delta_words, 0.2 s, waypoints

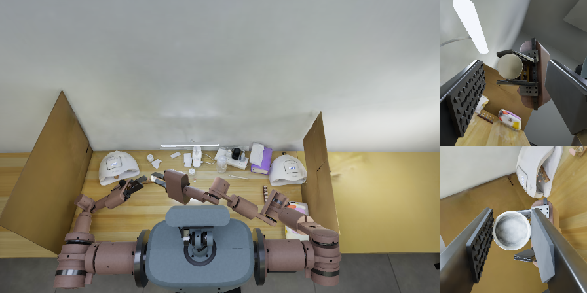R -276 1139 578, -83 31 47, 7 88 -47, 31. L -342 1159 564, 83 -51 20, -7 -46 -89, 52. Camera 1380, 2 83 55, 100 -2 0

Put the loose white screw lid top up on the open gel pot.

R right 1 away 1 tipaway 0 close 6 L right 1 up 1 away 2 tipaway 0 open 1
